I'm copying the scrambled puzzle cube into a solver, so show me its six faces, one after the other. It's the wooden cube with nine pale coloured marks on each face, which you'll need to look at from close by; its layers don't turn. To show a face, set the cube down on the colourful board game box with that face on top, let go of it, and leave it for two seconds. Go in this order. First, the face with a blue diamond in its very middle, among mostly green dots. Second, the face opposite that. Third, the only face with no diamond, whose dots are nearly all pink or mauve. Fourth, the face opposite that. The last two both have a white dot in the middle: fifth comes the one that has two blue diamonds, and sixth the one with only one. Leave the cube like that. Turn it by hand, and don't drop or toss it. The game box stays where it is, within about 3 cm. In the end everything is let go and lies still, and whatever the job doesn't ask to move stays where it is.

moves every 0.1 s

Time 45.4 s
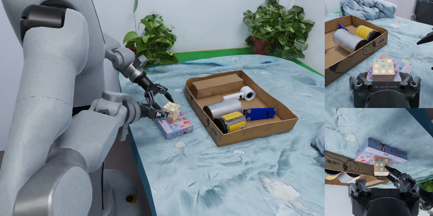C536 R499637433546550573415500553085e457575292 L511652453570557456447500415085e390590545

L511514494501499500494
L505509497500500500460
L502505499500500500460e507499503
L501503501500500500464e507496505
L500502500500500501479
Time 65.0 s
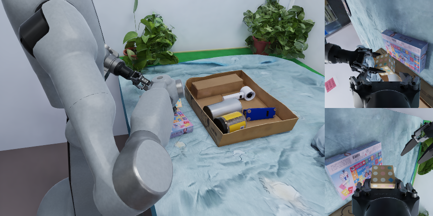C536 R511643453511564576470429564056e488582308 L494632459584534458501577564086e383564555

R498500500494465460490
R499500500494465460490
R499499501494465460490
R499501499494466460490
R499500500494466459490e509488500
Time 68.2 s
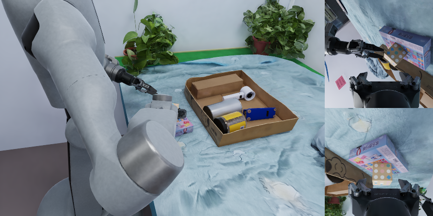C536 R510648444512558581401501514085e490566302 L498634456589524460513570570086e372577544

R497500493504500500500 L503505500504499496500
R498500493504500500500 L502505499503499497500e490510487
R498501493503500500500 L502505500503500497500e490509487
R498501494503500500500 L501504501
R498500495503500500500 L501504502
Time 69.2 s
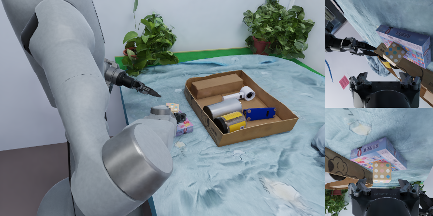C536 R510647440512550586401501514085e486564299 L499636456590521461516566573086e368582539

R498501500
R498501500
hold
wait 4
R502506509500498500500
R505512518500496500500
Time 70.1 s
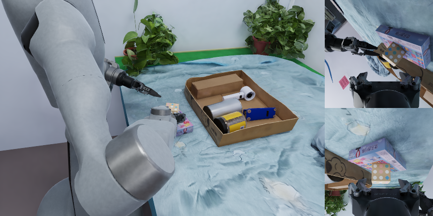C536 R509649442510550586401500512085e488565300 L499636456590521461516566573086e367582538

R506515523
R507514523
R504511519500501500495
R503509514499501500495
R502505508499500500460
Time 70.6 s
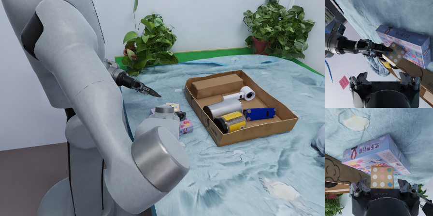C536 R511654451509550586401500511076e494573307 L499636456590521461516566573086e367582538

R502501504500500500460
R502501501500500500463
R502500501500500500478
R501490501507502505478
R501479502513505509478
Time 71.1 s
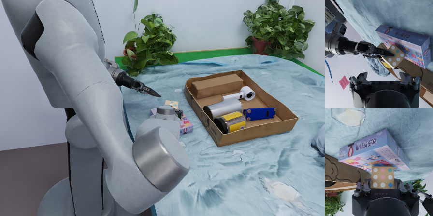C536 R510651453509544589401494512057e494574308 L499636456590521461516566573086e367582538

R503478499514506511490
R501477499515505511490
R502477499515504511490
R502478499514503512490
R503488499510507527490e490506496
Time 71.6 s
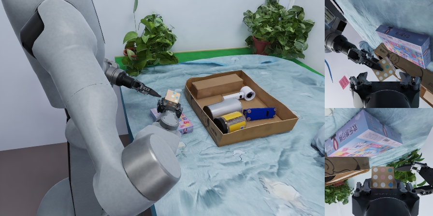C536 R510639453508522597408465516057e490574305 L499636456590521461516566573086e367582538

R503498498506510543490e489507496
R501500499504511548490
R502499499504511548490
R500497500505510548490
R501498500505510548490
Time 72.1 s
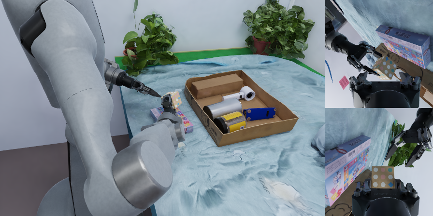C536 R510639453509521597475406523057e486577304 L499636456590521461516566573086e367582538

R502499499505510548490e490507498
R502500499504511548490e488508498
R501499500504511548490
R499497501505510548490
R500497501505510548490
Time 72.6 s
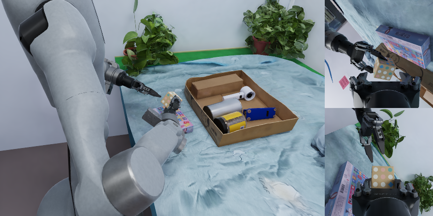C536 R510640452509522597563423511057e483579303 L499636456590521461516566573086e367582538

R501499501505510548490
R501498501505510548490e492508500
R501499501505511548490e490509500
R502498501503507527490
R500499501501501506490
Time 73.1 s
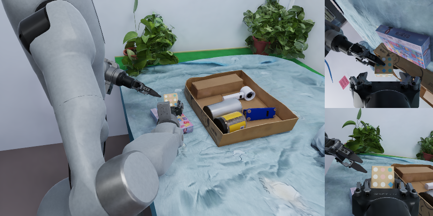C536 R510640453509521597598482495057e480581303 L499636456590521461516566573086e367582538

R501498501
R501498501
R501498501
R501498501
R501498501
R501499500
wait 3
L510502497
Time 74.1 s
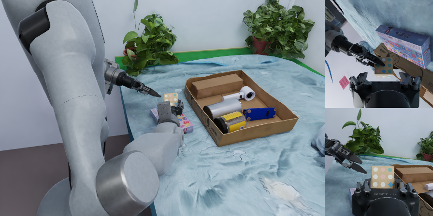C536 R510639453509521597598482495057e480581303 L500636456590521461516566573086e368583538

L520505494
L525506492
L524507491
L520505492500499500494
L515504494500499500494
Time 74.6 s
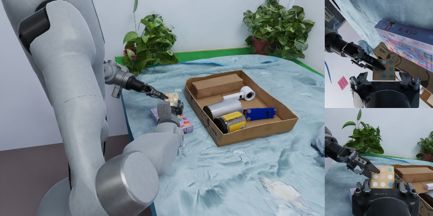C536 R510639453509521597598482495057e480581303 L510638452590520462516566573083e371594532

L507503496500500501460
L503502499500500501460
L501501500500500500463
L501499499500500500478
R500500500500500500530 L501499499500500500478
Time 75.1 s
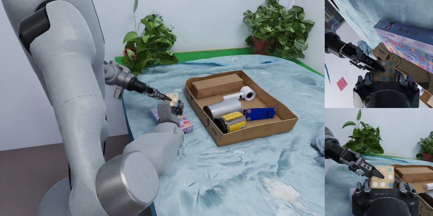C536 R510639453509521597598482495058e480581303 L512639451590521462515566573057e372596531

R500500500500500500530 L500499499500500500478
R499499498500500500525
R499499496500500500508
R499498485
R498497476
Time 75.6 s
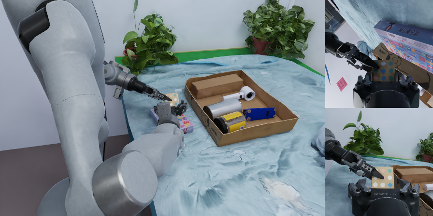C536 R510638449509520598598482495085e479579301 L512639451590521462515566573057e373596531

R498497470
R497496471
R498498477 L500500500511503495490
R498499484 L500500500521505491490
R499499489 L501502501525506490490
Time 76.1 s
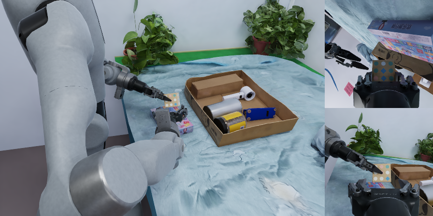C536 R509636439509520598598482495085e476570296 L512638451590521462525548584057e374596532

R499500490 L500503501525506490490
R499500492 L500511501522505497490
R499500492 L499520500519504504490
R499500493 L501522499516504508490
R499501493 L501525499515504511490
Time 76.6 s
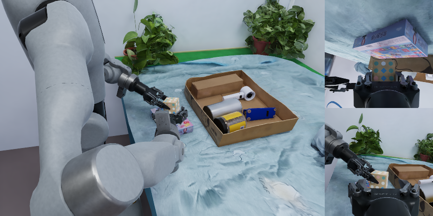C536 R509635435509520598598482495085e475567294 L512648451585537463533516593057e378596535

R499500493 L501521499516505508490
R499500493 L501515498516506504490
R499501494 L501510499511505503490e519500510
R499501495e494499498 L501506499506503502490e517498511
R499501497e494501498 L501503501503502501530
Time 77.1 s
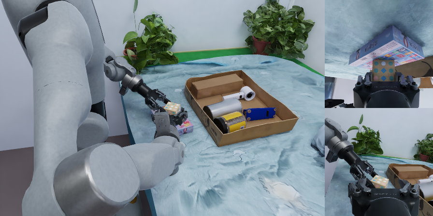C536 R509634433509520598598482495085e473566293 L512654450580550466539500592058e386597538

R500502498 L499502500501501500530
R499502499 L498500501500500500525
R499502499 L496500501500500501509
R499502499 L488495505e502484514
L481490509e499475521
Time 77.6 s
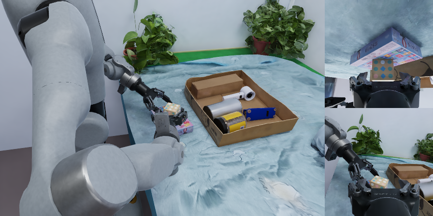C536 R508635433509520598598482495085e473566293 L509652452580550466539500592086e386593541

L477487509
L477487507
L486492505
L491490504
L491488505
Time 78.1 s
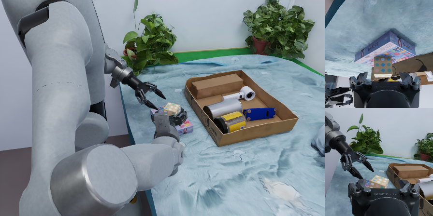C536 R508635433509521597598482495085e473566293 L501647455579551466540500592086e384583547

L492489504
L494491503
L496492503
L497492502e505490507
L497494502e505492506
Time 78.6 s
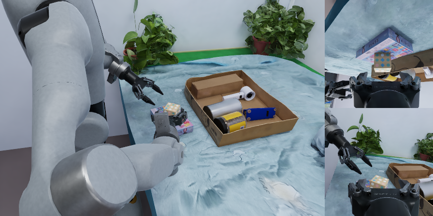C536 R508635433509521597598482495085e473566293 L498642456579550466540500592086e384577551

L497495501
L498498501
L499498501
L499497502
L499495502
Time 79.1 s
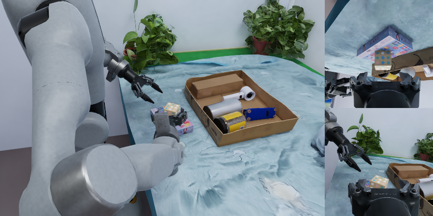C536 R508635433509521597598482495085e473566293 L498640456579550466540500592086e385575552

L499497501
hold
L499502501
L500502502
L500502502
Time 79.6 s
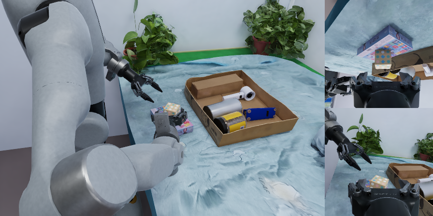C536 R508635433509521597598482495085e473566293 L497639456579550466540500592086e385574552

L500502501
hold
hold
hold
hold
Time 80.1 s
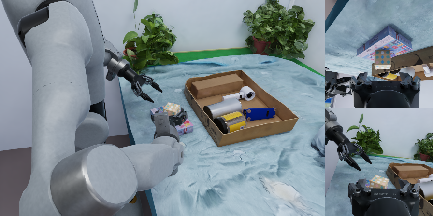C536 R508635433509521597598482495085e473566293 L497639457579550466540500592086e385574552

hold
hold
hold
hold
hold
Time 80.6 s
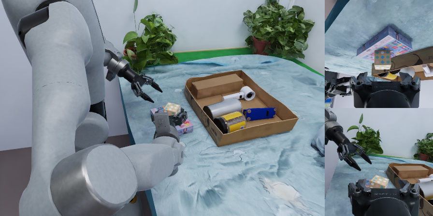C536 R508635433509521597598482495085e473566293 L497639457579551466540500592086e385575552

hold
hold
hold
hold
hold
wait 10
done
